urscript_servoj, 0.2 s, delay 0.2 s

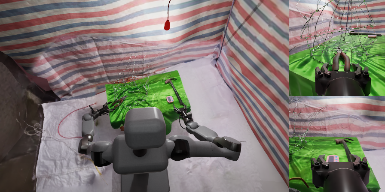R joints -78 16 -4 102 61 24 13, 466 -360 127, 91 20 -36, 22 -98 0, 77. L joints 42 -60 -16 -42 -23 -23 64, 553 249 22, 55 -79 -29, -82 -57 0, 73. Camera -135 -31 1480, 46 -2 -89, -8 -100 -2
servoj([-1.3675, 0.2802, -0.0707, 1.7724, 1.0628, 0.4138, 0.2272]) # right
rq_move(33) # right
servoj([0.7392, -1.0390, -0.2708, -0.7266, -0.3967, -0.4060, 1.1141]) # left
rq_move(42) # left

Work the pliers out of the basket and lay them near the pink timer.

rq_move(32) # right
servoj([0.6639, -1.0585, -0.2578, -0.6152, -0.3925, -0.4528, 1.1700]) # left
rq_move(46) # left
